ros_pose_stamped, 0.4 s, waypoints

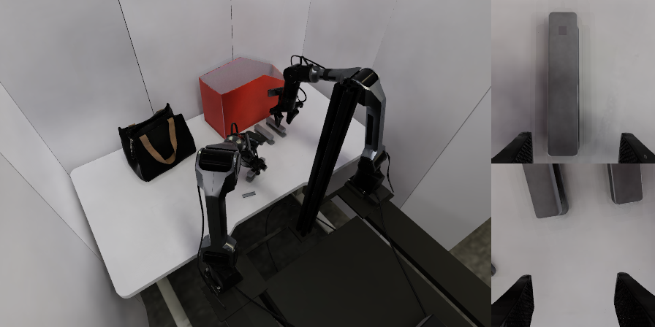R 356 -195 125, -3 14 -99, -11 -98 -14, 48. L 261 17 80, 12 -34 -93, -92 -38 2, 49. Camera -331 437 992, 53 -35 -78, -55 -84 0
right_pose: {position: {x: 0.3556, y: -0.1948, z: 0.1247}, orientation: {x: -0.996, y: 0.054, z: 0.017, w: 0.072}}
right_gripper: {position: 0.0485}
left_pose: {position: {x: 0.2614, y: 0.0166, z: 0.0798}, orientation: {x: 0.818, y: -0.545, z: 0.148, w: 0.110}}
left_gripper: {position: 0.0491}

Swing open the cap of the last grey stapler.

right_pose: {position: {x: 0.3553, y: -0.1930, z: 0.1247}, orientation: {x: -0.981, y: 0.181, z: 0.026, w: 0.067}}
left_pose: {position: {x: 0.2601, y: 0.0275, z: 0.0755}, orientation: {x: 0.812, y: -0.537, z: 0.189, w: 0.132}}
left_gripper: {position: 0.0496}
